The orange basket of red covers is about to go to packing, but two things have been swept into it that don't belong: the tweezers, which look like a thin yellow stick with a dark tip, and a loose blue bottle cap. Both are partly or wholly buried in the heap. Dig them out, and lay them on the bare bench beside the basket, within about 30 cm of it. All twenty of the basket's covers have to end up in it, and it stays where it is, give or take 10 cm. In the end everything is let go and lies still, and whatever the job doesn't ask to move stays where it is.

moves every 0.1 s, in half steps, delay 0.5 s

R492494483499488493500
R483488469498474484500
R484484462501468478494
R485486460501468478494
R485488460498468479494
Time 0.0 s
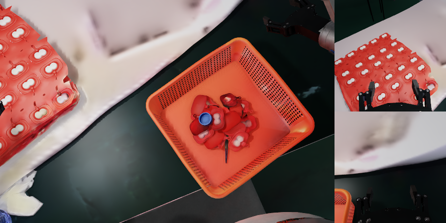C578 R565718356449559563579502562071e606709242 L414683295487557581599504513071e426674169

R485488460499468478500
R484488462501468478495
R482488461500466480500e573438539
R482488461500466480495e573430543
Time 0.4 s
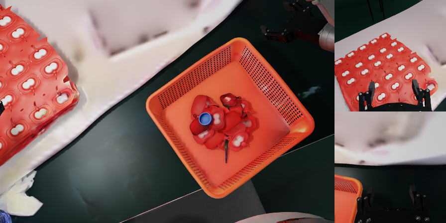C578 R562716350445565553567495575068e616705245 L414683295487557581599504513071e426674169

R490494463502468475500
R483494460501466478495
R481492463500466480500
R483492464500468480495e537424554
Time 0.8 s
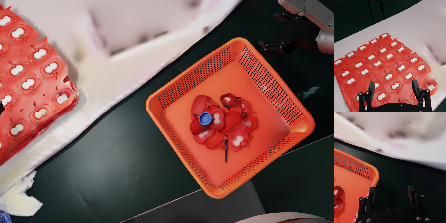C578 R557714341444573538546489588062e628697251 L414683295487557581599504513071e426674169

R483494464503468479500e533416554
R490498467503466477495
R483496464501466478500
R483494469503468479500
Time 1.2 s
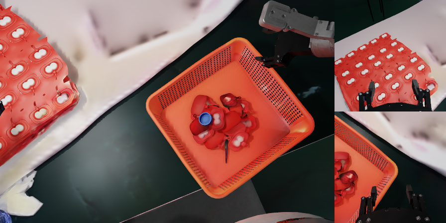C578 R554713332448582525521485596056e638685260 L414683295487557581599504513071e426674169

R481492470504468482500e488456552
R479496469501468483495e485454553
R482496472504468482495
R479498473504468482494
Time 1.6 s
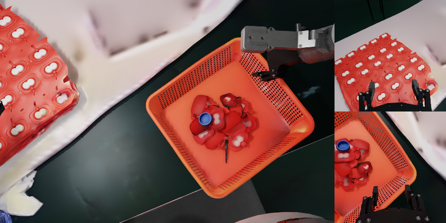C578 R550713323456589511495485599051e642672270 L414683295487557581599504513071e426674169

R480500471502466481500
R483498475503470484495
R481494483506476487500
R483498484502478490500
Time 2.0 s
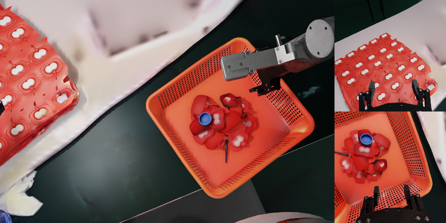C578 R547715315467595501470489595047e639664280 L414683295487557581599504513071e426674169

R489496491502486495500
R492498494502492495500
R491502490501490494500e481474518
R492502488500488496500
